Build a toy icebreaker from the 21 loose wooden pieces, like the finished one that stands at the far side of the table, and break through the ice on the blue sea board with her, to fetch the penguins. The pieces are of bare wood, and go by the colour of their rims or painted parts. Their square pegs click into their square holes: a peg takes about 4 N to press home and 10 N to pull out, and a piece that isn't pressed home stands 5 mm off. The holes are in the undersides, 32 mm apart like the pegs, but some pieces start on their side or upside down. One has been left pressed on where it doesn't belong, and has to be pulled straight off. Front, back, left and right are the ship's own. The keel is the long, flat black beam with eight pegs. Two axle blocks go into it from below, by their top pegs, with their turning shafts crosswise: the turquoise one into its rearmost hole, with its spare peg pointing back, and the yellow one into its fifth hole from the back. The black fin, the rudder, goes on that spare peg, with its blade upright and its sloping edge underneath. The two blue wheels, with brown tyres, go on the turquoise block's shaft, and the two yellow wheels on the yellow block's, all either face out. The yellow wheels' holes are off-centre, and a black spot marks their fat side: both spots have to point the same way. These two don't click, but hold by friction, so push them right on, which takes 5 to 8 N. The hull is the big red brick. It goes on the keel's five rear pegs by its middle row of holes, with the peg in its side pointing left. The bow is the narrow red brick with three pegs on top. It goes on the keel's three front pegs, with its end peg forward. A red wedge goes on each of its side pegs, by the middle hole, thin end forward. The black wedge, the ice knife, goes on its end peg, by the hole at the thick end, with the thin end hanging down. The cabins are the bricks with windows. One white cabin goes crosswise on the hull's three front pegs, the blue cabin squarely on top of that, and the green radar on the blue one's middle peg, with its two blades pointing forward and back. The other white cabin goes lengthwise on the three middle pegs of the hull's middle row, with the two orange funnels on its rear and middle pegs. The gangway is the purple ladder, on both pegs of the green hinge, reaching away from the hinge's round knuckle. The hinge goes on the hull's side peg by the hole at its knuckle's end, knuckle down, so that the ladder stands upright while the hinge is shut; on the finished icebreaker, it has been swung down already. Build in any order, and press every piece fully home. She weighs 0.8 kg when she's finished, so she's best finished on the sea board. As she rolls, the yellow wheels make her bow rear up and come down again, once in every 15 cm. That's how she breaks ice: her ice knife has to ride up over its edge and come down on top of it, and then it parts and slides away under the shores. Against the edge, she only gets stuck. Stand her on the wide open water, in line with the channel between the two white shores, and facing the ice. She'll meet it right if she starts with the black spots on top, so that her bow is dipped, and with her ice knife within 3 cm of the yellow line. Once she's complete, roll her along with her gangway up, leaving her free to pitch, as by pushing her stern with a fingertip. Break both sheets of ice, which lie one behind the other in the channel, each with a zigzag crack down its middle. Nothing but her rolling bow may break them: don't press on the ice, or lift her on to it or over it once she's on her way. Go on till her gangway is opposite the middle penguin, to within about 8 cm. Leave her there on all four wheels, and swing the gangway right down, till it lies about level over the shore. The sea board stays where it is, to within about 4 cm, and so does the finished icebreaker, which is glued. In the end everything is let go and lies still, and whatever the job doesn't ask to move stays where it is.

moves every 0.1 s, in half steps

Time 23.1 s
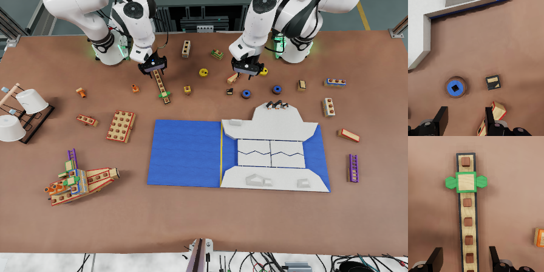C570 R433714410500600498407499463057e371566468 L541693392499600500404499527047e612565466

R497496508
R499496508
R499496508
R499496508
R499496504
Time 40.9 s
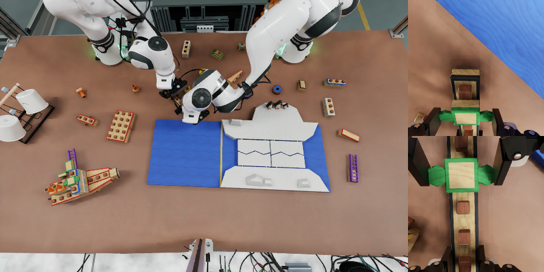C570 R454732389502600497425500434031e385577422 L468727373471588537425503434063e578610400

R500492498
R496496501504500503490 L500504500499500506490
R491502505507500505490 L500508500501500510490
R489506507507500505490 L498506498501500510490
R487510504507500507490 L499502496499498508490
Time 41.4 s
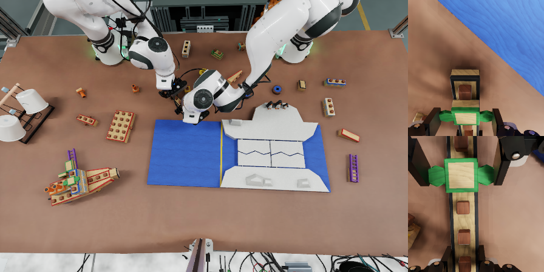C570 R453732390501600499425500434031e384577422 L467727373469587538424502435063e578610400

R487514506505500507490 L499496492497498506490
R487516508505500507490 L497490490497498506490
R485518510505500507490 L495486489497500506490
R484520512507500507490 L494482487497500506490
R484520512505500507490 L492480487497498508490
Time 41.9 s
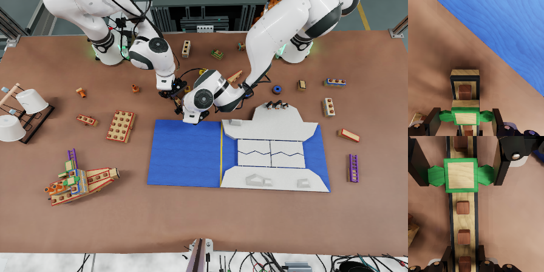C570 R453732390500600500425500434031e384577422 L467727373468587538425501434063e578610400

R484520512505500505490 L490476485497498508490
R486520512505500505490 L490476485497498508490
R487520510505500505490 L490474483495498507490
R489518511505500505490 L492476485497498508490
R488518513505500505490 L492476485497498508490
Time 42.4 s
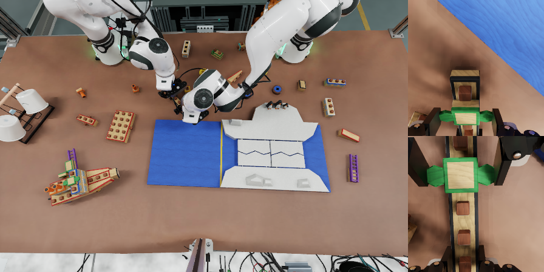C570 R452732390499600500425500434031e384577421 L466727373468587537425500434063e578610400

R489518511505500505490 L494476485497498506490
R490518511506500503490 L494476483497498506490
R490518513506500503490 L494478485497498506490
R490518513 L496478487
R490520517506500503490 L495480489
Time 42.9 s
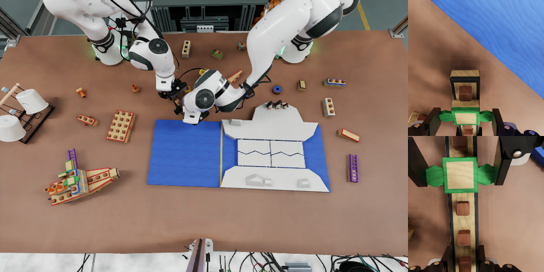C570 R452732389499600500425499434031e384577421 L466726372466586537425499434063e578610400

R491520519506500503490 L495482491
R489522521506500503490 L495484493
R489522523505500505490 L495488495
R489524525505500505490 L494490497
R489526525508500503490 L494492497
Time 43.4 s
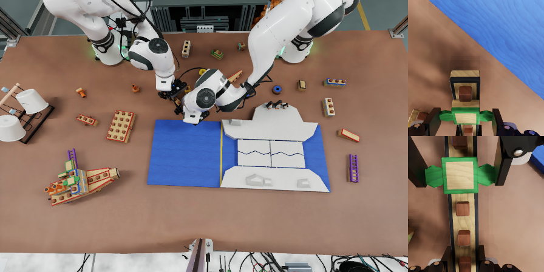C570 R452731388499600499425499434031e384577422 L466725372465586536425498434063e579609400

R488526527508500503490 L494496499
R488528527508500503490 L494496499
R488528527508500503490 L494498499
R488528527508498503490 L496498499
R488528527508498503490 L496498499
R488528527508498503490 L496498499
R488528529508498503490 L496498499
R488528529508498503490 L496500499
R488528529508498503490 L496500499
R488528529508498503490 L496500499
R490528529508498503490 L496500499
R500500500500500500490 L500500500
hold
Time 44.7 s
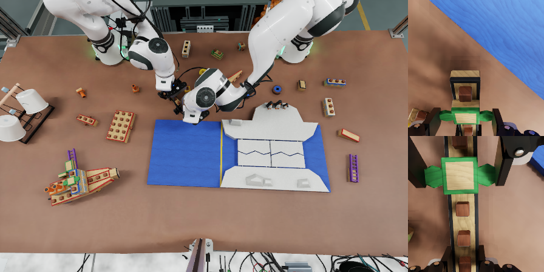C570 R452731388499600499425499434031e384577422 L466724371465587536425497434063e579608400

hold
R501504504 L501506504
R503506508 L503512506
R505508511 L505516509
R505508511 L505516509
R503514510 L503526508508502501490
R501520510504500497490 L503538506512504502490
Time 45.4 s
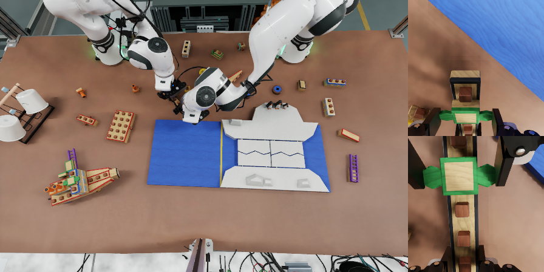C570 R452730386499600498425498434031e383576423 L466722370465587535426496433063e580608400

R500526512504500497490 L503548508516506504490
R498532514505500495490 L503556506520506505490
R496532516506500497490 L503552506518508504490
R494532515506500497490 L503544504514508504490
R492530515 L506538503510508501490
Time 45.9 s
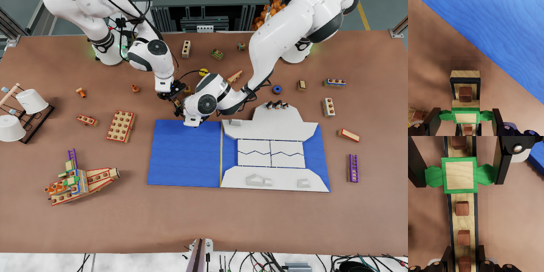C570 R451732387499600500425499434031e384577421 L465726371463584540426500433063e580612397

R492528517 L508530503506508501490
R491528519504500499490 L502518500504508503490
R487530522 L498508498501508504490
R460554545513500508490 L474466482497504510490
R434580572520502515490 L452426467490504517490
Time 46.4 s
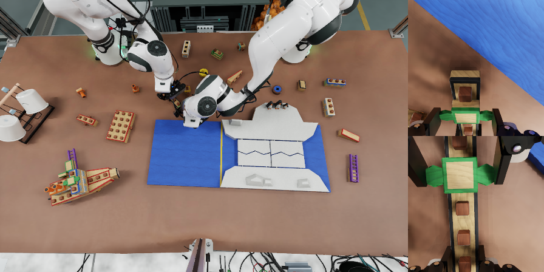C570 R451732387499600501425500434031e384578420 L465727371463583541426500433063e580613397

R434580572520500515490 L452426467490502515490
R444574569519500513490 L464438469490502513490
R500500500500500500490 L500500500500500500490
R500500500 L500500500500500500490
L503514508
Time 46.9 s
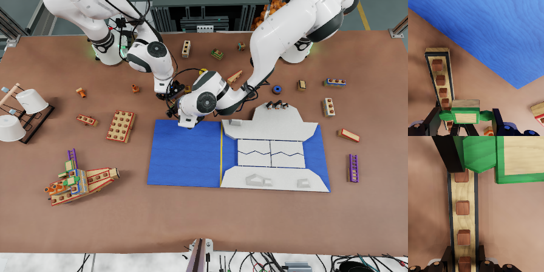C570 R449733388497600502424499434031e384578420 L457713363454582535428490431063e580611397

L503514510
L506518517
L507524521
L507524523503504496490
L507526523503504496490
R500500500500500500516 L519524511503504496490
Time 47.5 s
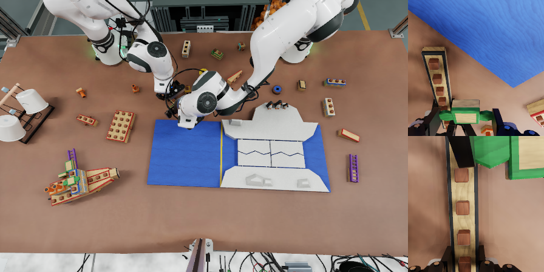C570 R449733388497600502424499434031e384578420 L457713362454581535429489431063e580611397

R500500500500500500516 L529520496
R500500500500500500516 L547512478501508496490
R502500498500500500510 L561506466499510496490
R507482495 L582510493497528494490
R507468495 L594514521493542489490
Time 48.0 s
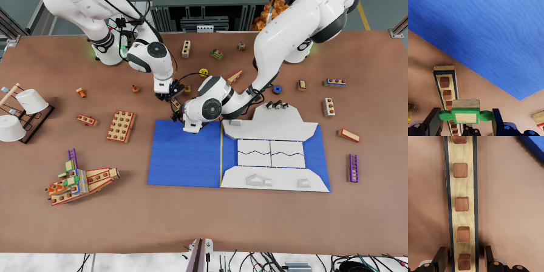C570 R449734389497600503424500435047e383577421 L464716359457582538425491435063e582611396

R507436493 L614522566492564485490
R506402487 L629532596490580481490
R495382475492500499500 L640536613494588481490
R482372467490498501500 L646538616498590482490
R448372453488498500500 L634538602502582486490
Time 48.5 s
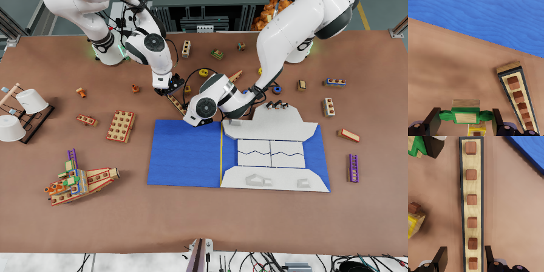C570 R450720389498600507424503435047e380572431 L484722376485584552403497477063e584608397

R415376444488500500500 L619538588506572489490
R390380435486500500500 L587544560503552492490
R378382431486500500500 L561548538501536494490
R389394439486500500500 L538550517499522496490
R404404447486502500500 L525554507499516496490
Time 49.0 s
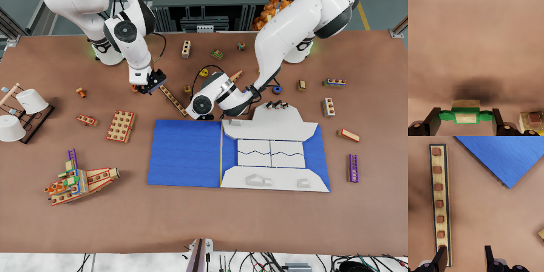C570 R435704381500600505425503434047e375566451 L496729387501583556400501501063e584608397

R429424460488502500500 L518552498498512498490
R448442469490502499500 L513548496496510497490
R469460478492502499500 L507536491496508499490
R480472483494500499500 L506532489494506499490
R488478486 L506532489494506499490
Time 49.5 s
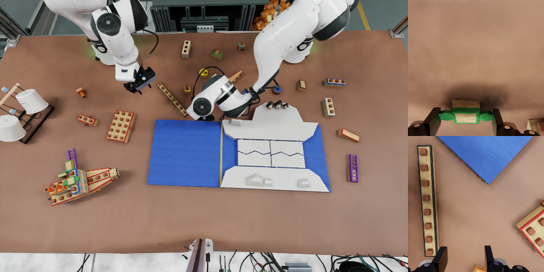C570 R427696377500600502425502434047e372566461 L497732388503582557400501503063e583610397

R492480487 L506532489494506499490
R492478487 L506532489494506499490
R492478485494502499500 L506532489494506499490
R492480487 L506532489494506499490
R495484491 L505532491494506499490
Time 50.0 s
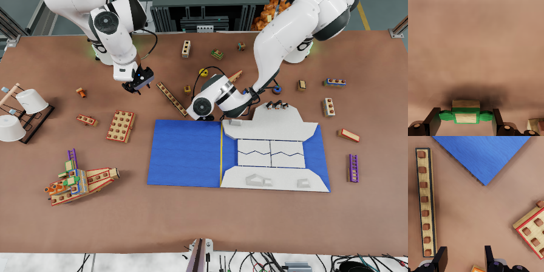C570 R426695376500600501425501434047e372566462 L497732388503582557400501503063e583610397

R496490497 L505532491494506499490
L505532491494506499490
L505532491494506499490
R502504502 L505532491494506499490
R502504502 L505532491494506497490
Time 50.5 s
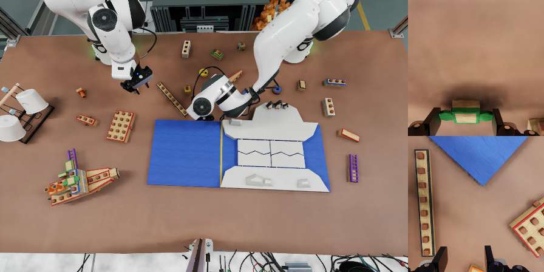C570 R425693376500600500424500434047e372566464 L497732388503582557400501504063e583610397

R504504501 L505532491494504497490
R504502501 L505532491494504497490
R504502501 L505532491494504497490
R504502501 L505532491494504497490
R504502499 L505532491494504497490
R502502498 L505532491494504497490
L505532491494504497490
L505532491494504497490
L508528503496504497490
L508526517499504496490
L508526517499504496514
L508526517499504496513
L508526517499504496513
L508524515499504496507
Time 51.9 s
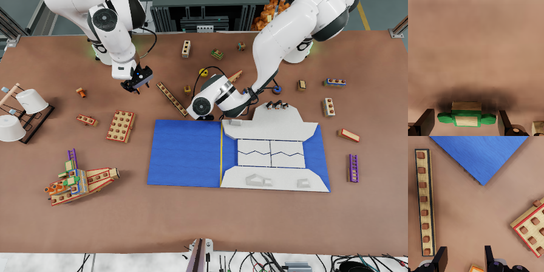C570 R425693376500600500425500434047e372566464 L498733389504582557400502505076e582610397

L505514507
L506510501
L506510501
L506510501
R502500498 L506510501
L506510501
L506510501
L506510501
L506510501
L505496491
L505482480
L507458463496500497482
